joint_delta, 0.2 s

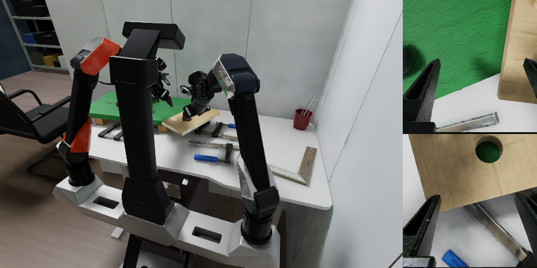R joints 39 116 -80 10 4 -11, 356 15 143, 40 48 -78, 80 -60 4, 72. L joints -21 111 -81 24 3 -2, 420 183 155, 50 -13 -85, -28 -96 -2, 83. Camera -427 -311 610, 79 28 -55, 34 -94 -1

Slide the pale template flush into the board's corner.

R478450612397486529498 L454524501472501499499
